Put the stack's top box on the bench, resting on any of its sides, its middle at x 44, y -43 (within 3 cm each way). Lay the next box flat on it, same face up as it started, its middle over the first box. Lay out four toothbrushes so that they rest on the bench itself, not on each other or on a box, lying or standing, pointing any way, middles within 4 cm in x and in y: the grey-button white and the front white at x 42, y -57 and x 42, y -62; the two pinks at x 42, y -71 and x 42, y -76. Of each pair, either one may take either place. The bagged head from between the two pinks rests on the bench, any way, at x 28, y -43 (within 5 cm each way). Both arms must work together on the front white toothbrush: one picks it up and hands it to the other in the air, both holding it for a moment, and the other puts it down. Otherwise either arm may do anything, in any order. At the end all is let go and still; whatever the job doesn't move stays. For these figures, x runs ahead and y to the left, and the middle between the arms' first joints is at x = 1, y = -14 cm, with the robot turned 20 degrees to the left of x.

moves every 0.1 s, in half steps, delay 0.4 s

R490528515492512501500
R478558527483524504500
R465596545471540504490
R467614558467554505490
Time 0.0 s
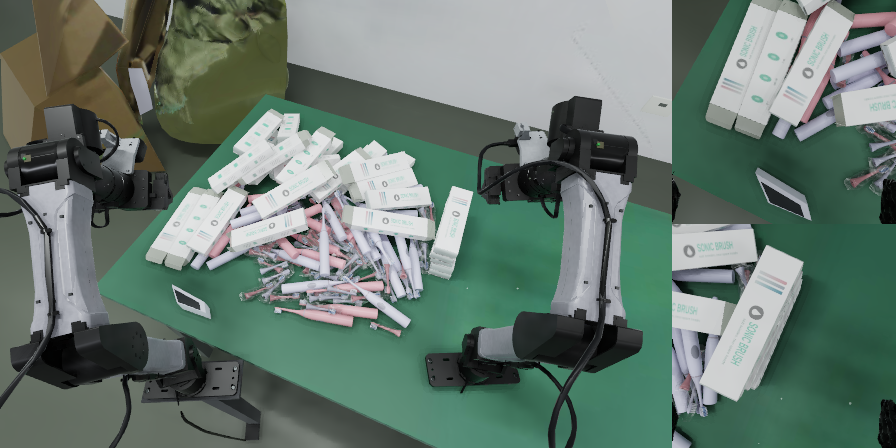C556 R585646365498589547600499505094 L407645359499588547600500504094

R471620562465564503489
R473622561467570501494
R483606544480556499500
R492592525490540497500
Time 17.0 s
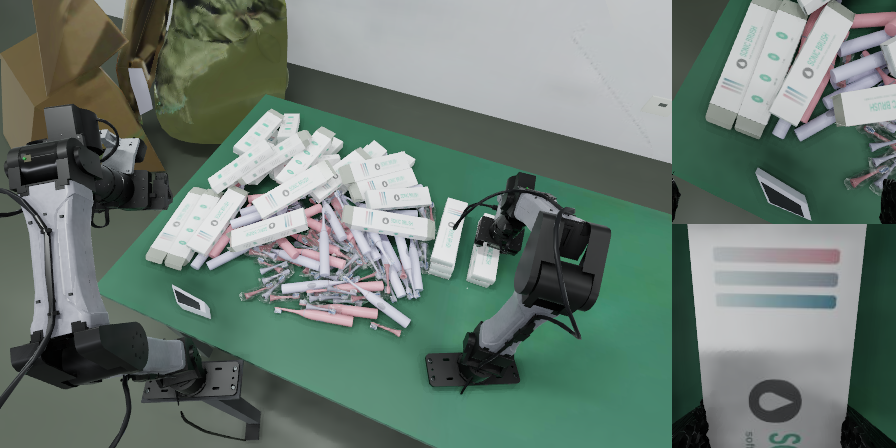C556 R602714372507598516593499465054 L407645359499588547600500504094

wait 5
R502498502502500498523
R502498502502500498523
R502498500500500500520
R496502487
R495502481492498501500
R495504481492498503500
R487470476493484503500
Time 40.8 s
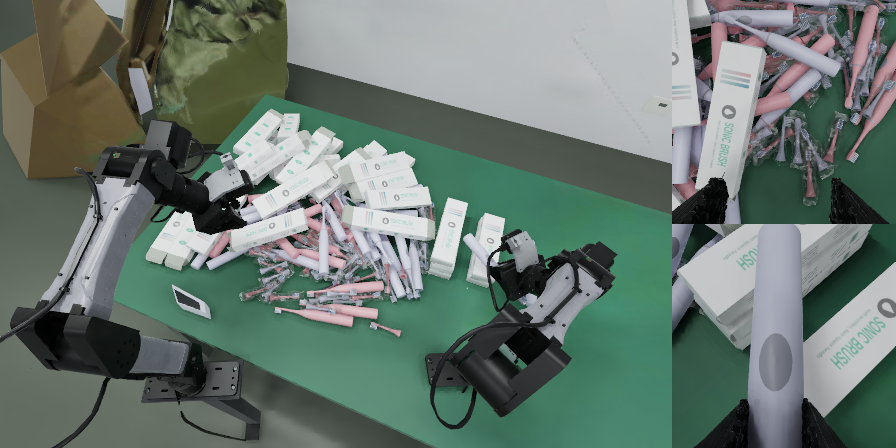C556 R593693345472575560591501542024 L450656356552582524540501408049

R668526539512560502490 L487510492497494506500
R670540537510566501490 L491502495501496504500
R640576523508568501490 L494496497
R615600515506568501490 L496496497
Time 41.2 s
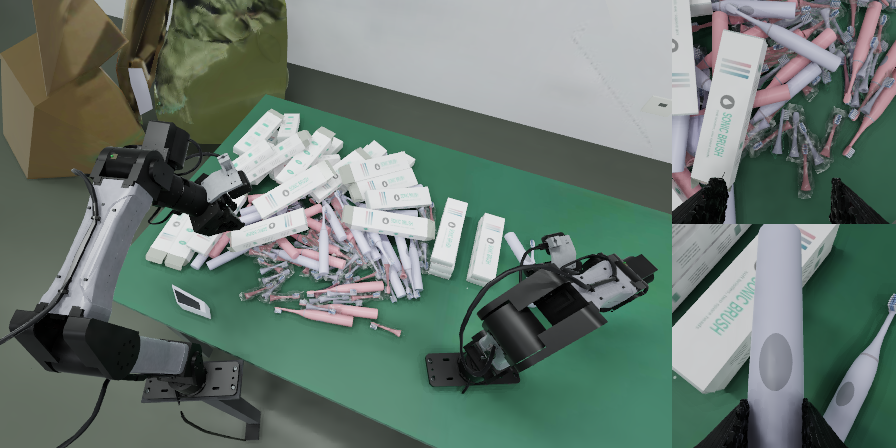C556 R616696348487574566598500520024 L449657355550584523543499410049

R572606505506554501490
R545602498506542501490
R530578500507526497490
R519562505505516495490
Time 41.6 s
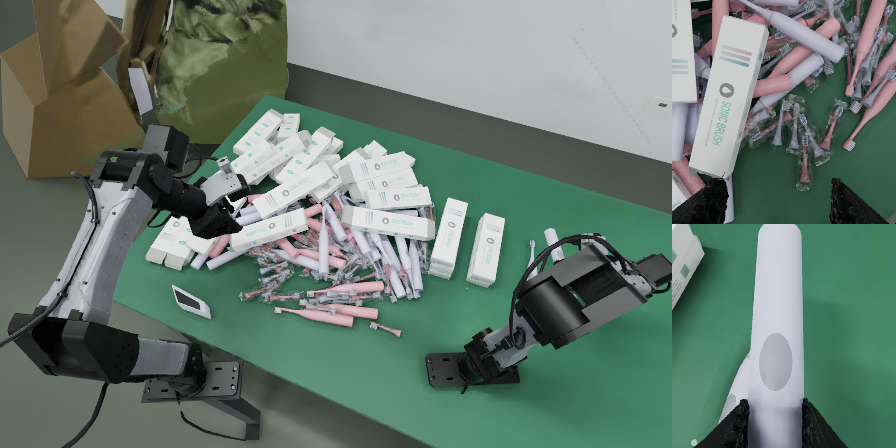C556 R638703353506572569600500491024 L448657354547585524545500411049

R511540506505508495490
R504528503502504498490
R498520500
R492522497
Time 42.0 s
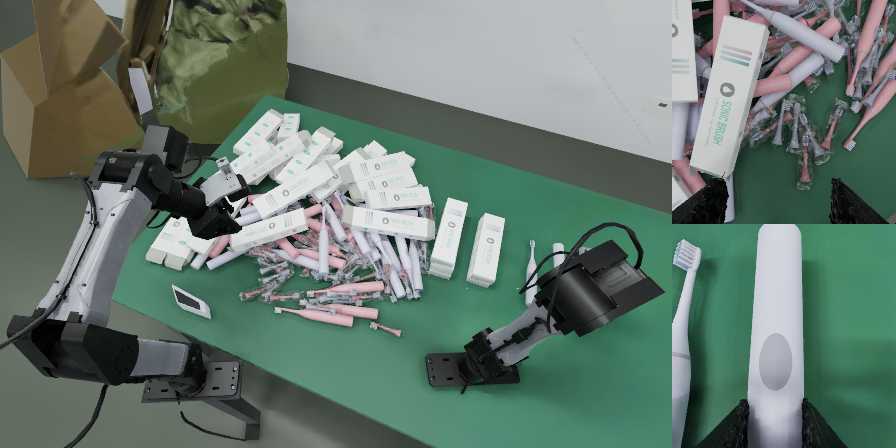C556 R645718352519572567596502471024 L448657354547585524545500411049

R490524497
R488524496
R486522496
R488514496
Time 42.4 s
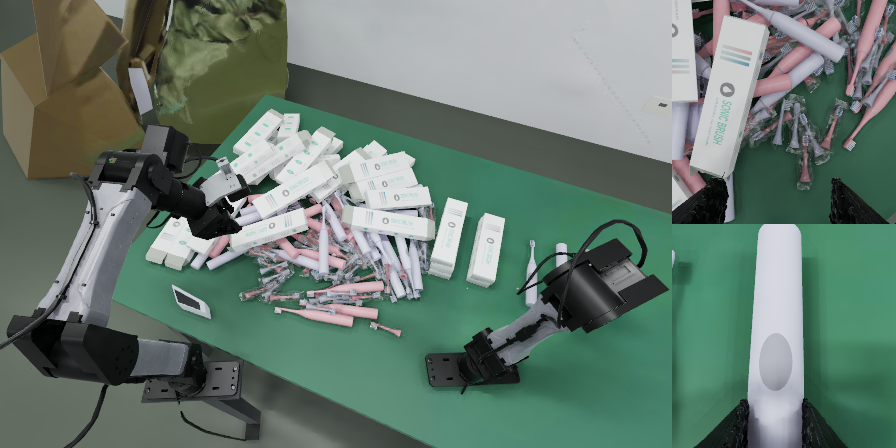C556 R647719353522570567595499470024 L448657354547585524545500411049

R494506499
hold
hold
hold
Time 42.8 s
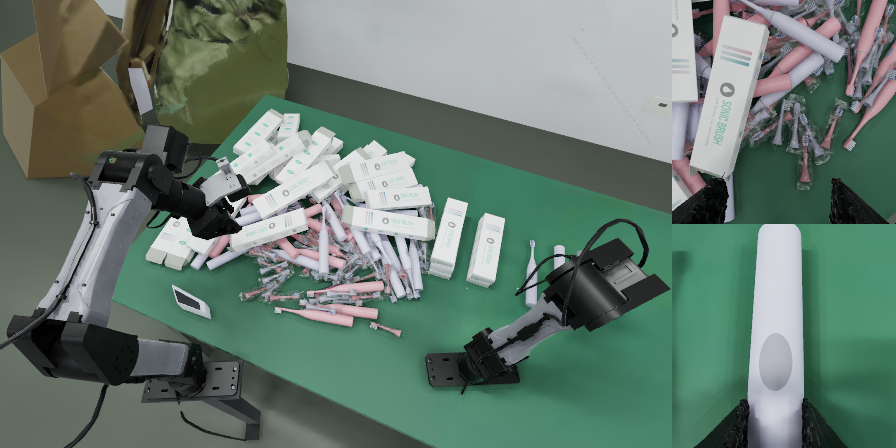C556 R646722353522571567595500469024 L448657354547585524545500411049

hold
R498502500500500500521
R498502500500500500521
R500502500500500500518
